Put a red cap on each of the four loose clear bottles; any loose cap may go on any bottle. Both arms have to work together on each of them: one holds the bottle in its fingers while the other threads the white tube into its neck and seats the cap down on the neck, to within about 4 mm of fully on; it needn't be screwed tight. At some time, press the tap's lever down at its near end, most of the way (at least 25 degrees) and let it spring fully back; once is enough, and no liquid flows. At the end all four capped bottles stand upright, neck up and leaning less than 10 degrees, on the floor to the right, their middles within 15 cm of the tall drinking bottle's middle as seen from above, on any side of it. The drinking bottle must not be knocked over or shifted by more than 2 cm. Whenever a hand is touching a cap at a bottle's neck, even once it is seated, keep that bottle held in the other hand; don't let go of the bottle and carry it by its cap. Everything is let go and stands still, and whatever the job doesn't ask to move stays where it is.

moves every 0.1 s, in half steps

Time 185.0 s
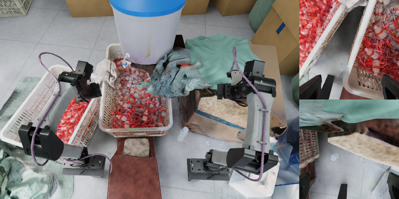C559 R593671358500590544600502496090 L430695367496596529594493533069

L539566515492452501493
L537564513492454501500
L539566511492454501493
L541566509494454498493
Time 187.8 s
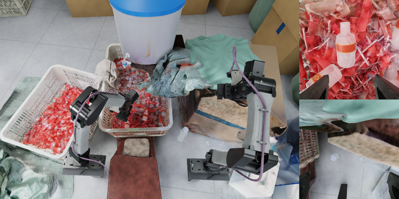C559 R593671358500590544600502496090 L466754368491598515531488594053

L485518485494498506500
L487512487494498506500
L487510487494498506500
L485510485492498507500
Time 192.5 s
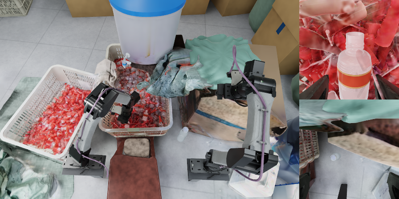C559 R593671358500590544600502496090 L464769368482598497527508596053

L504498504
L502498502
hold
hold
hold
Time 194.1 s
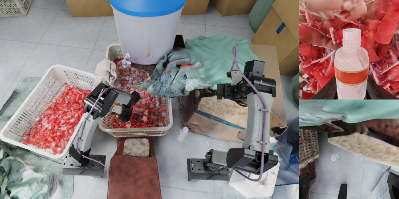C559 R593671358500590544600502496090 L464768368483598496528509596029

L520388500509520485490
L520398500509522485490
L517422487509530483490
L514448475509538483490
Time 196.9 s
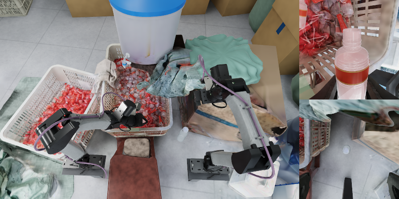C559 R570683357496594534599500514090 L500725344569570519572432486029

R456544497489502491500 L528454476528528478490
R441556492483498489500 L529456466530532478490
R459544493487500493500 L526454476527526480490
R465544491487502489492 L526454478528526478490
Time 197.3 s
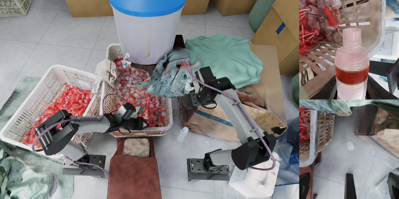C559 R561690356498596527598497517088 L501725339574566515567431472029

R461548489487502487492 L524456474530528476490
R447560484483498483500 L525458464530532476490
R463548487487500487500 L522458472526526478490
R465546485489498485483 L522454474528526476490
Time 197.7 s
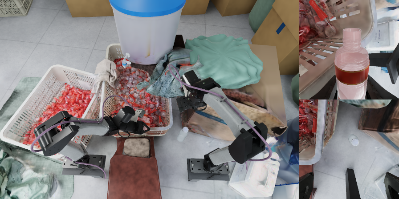C559 R553697354503598519597493521078 L503725334578562510560431460029

R462544481490496481483 L520456470530528474490
R448556476486490477490 L519462460530532474490
R464546481488494481500 L520460470526526476490
R469542482490492481482 L520460470528526474490
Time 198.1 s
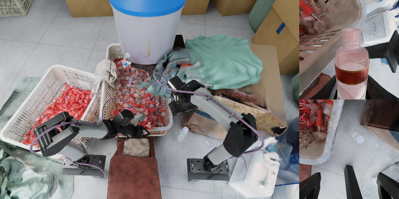C559 R544705351509599514595487528061 L503726328581558504552431449029

R464540479494488478483 L517462467530530474490
R452546476492482475491 L513468457530532474490
R442550476494480474482 L508470451530534472490
R441546485498482474482 L506472451530536470490
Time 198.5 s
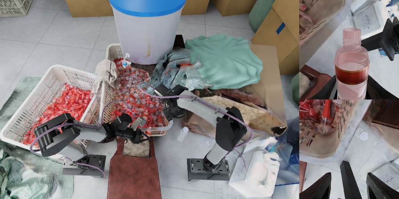C559 R535713347518598510589479540036 L502727321584553497540433437029

R439540491502482476490 L504474450530536470490
R438542505506490477493 L507472455528534472490
R443548516508500479494 L505474458526530472490
R448550526510506479500 L503474464524528474490
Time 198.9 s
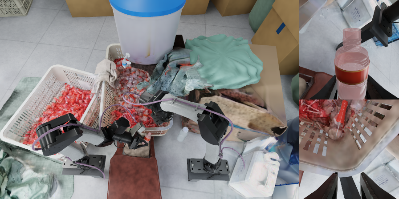C559 R524721346527596512584471546025 L501728314587548489526436428029

R457554537515516483500 L506474475518520477490
R465556547517522485500 L509470485515514481490
R472556552519528487500 L512468493513510481490
R484560553519528488500 L510470495511508483490
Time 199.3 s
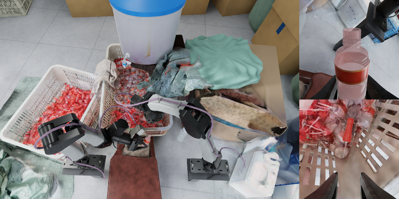C559 R516732353533593515586464536025 L501728312588546486520438425029

R496560550519528490500 L508472495511506485490
R505554544515524491500 L508476497509506487490
R507546540513520491500 L506478498507504489490
R508528531512514493500 L506480500505504492490
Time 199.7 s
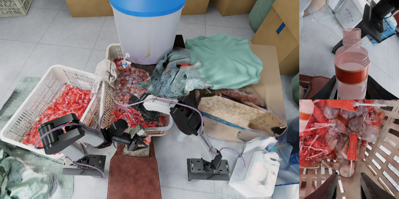C559 R515741358536592516589461524025 L501726312589543485517439423029

R514522523510510493500 L504486500504502494490
R517520517506506494500 L502490500
R521524512503504492500 L502494500
R527528508501504490500
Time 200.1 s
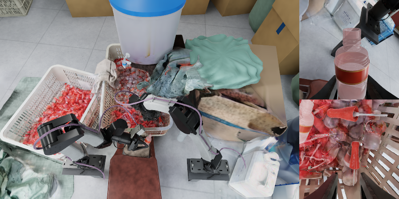C559 R514743361535592518590462520025 L502724312590541485514440421029

R528528504501502488500
R530528502499502488500
R530528504499502488500
R530526504499502488500
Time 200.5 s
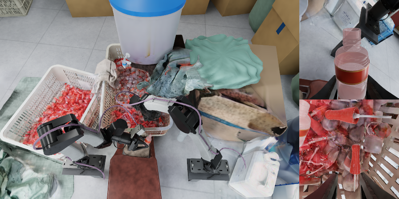C559 R515746362535592518590462519025 L502724312590541485514440421029

R528522500499500488500
R526516498499500488500
R524512496499500488500
R524510496499500488500
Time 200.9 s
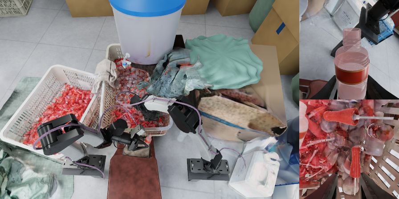C559 R515747362535592519591462519025 L502724312590541485514440421029

R524510496499500486500
R524510496497500486500
R522508494497500488500
R518504495497500490500
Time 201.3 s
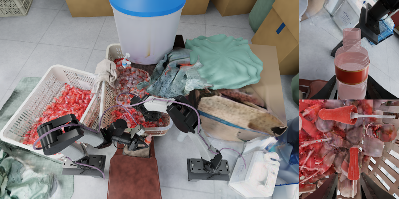C559 R517749362538591519589459519025 L502724312590541485514440421029

R514498495498500494500
R510498497
R506498498
hold
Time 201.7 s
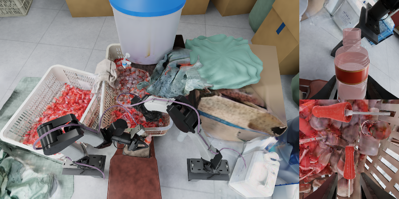C559 R518749362540590518588457519025 L502724312590541485514440421029

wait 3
R500506502
R502510502498502502500
R502514504
R502518506496504502500
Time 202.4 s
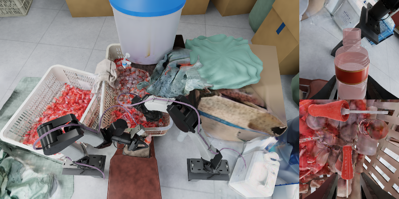C559 R520749362541590517588456519025 L502724312590541485514440422029

R500522506
R498520504
R494518506496504504500
R494518506496504506500
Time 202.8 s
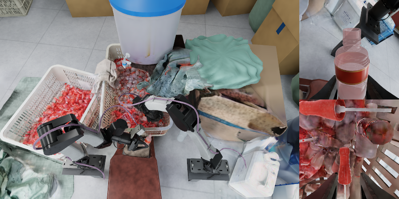C559 R522751362543589515587455518025 L502724312590541485514440422029

R492518507496504506500
R490518507496502506500
R488518507499502508500
R487516507499502508500
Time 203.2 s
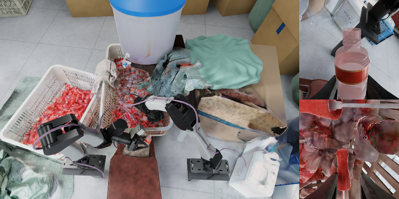C559 R523754362544589512587454517025 L502724312590541485514440422029

R487518509501502508500
R489520509501500508500
R491520509501500508500
R494520506501500508500
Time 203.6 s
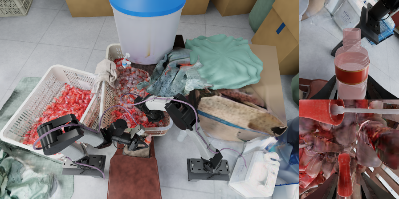C559 R523755363543589513588455517025 L502724312590541485514440422029

R496522504498500506500
R496522502
R496522502
R498524502
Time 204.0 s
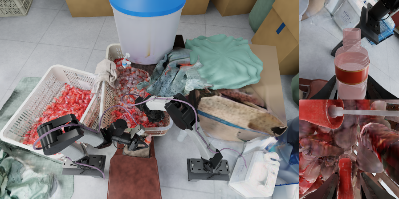C559 R524757363543589513588455516025 L502724312590541485514440422029

R498522500
R498518500
R494514500
R492512501
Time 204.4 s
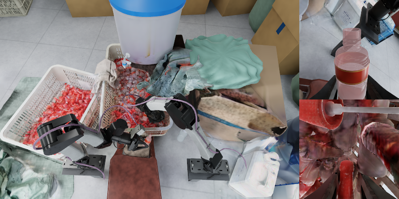C559 R525759363543589512588455516025 L502724312590541485514440422029

R492510501
R492510501
R494508500
R494506500
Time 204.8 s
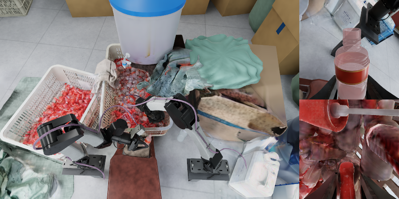C559 R524760363542590512589457517025 L502724312590541485514440422029

R496504500
hold
hold
hold
hold
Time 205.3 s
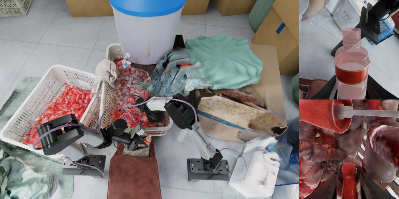C559 R524760363541590512589457517025 L502724312590541485514440422029

R500500500500500498475
R500502500500500498475
R500502498500500500483
R500502498500500500483
R500502500500500500483
hold
R498496498
R496492498
R490480497
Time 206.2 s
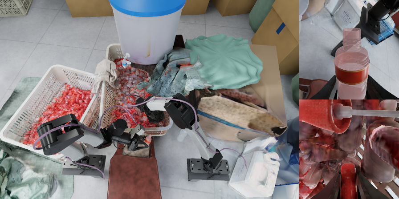C559 R524760364541590512589457517017 L502724312590541485514440422029

R484466495
R469440494500498502490
R455416489502498502490
R427404492513492511490
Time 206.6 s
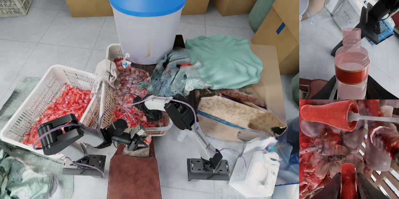C559 R519755363540591512589458519017 L502724312590541485514440422029

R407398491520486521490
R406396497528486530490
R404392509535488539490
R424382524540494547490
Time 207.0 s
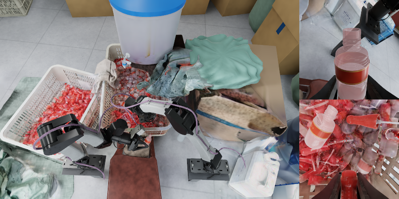C559 R506745362528592526591466522014 L502724312590541485514440422029

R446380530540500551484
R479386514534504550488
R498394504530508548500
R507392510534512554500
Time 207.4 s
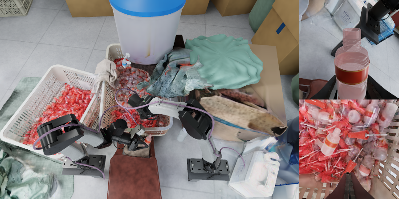C559 R505733363511592538596481518000 L502724312590541485514440422029

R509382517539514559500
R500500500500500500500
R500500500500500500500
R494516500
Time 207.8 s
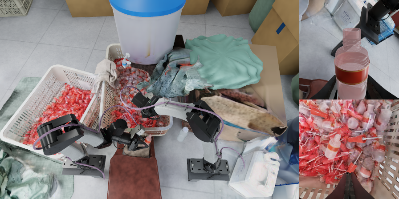C559 R507731363507591541598486515000 L502724312590541485514440422029

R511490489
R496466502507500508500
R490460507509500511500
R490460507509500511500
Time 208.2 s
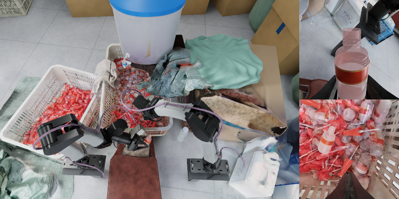C559 R509733361509592539598484515000 L502724312590541485514440422029

R477458508507502512521
R465458509505504510521
R438472507496514506517
R418484502488522503500
